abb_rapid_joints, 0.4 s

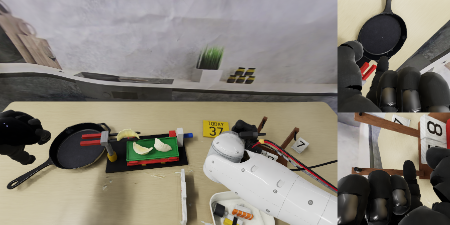R joints -52 -62 25 -77 -108 6 71, 509 -309 83, -23 -77 -59, -95 31 -3, 25, tips -39 -146 185, -22 -175 185, -26 -129 97, -21 -133 86, 2 -125 79. L joints 95 -59 -104 -127 68 -35 -62, 413 332 222, 0 8 -100, 100 0 0, 34, tips -39 127 201, -18 166 197, -20 121 110, -9 124 99, -1 121 84. Camera 163 -12 615, 70 1 -72, 0 -100 -1
T_ROB_R: MoveAbsJ [-52.5,-61.5,25.0,-76.6,-107.9,6.3,71.0], vmax, fine, tool0;
T_ROB_R: g_MoveTo 25.1;
T_ROB_R: Set_thumb [-38.7,-146.1,184.9];
T_ROB_R: Set_index [-21.6,-174.7,184.8];
T_ROB_R: Set_middle [-25.6,-129.2,97.4];
T_ROB_R: Set_ring [-20.9,-133.4,86.3];
T_ROB_R: Set_little [2.0,-124.8,79.2];
T_ROB_L: MoveAbsJ [94.7,-58.7,-104.1,-126.7,68.2,-35.2,-62.0], vmax, fine, tool0;
T_ROB_L: g_MoveTo 33.5;
T_ROB_L: Set_thumb [-38.6,127.3,201.2];
T_ROB_L: Set_index [-18.3,166.2,196.5];
T_ROB_L: Set_middle [-20.3,121.2,109.5];
T_ROB_L: Set_ring [-8.7,123.6,98.9];
T_ROB_L: Set_little [-0.5,121.5,84.1];

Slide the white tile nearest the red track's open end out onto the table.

T_ROB_R: MoveAbsJ [-51.7,-64.8,26.1,-69.7,-107.6,7.9,73.4], vmax, fine, tool0;
T_ROB_R: g_MoveTo 28.1;
T_ROB_R: Set_thumb [-37.9,-146.7,184.7];
T_ROB_R: Set_index [-21.6,-174.6,184.7];
T_ROB_L: g_MoveTo 32.7;
T_ROB_L: Set_thumb [-38.6,127.1,201.2];
T_ROB_L: Set_index [-18.3,166.3,196.6];
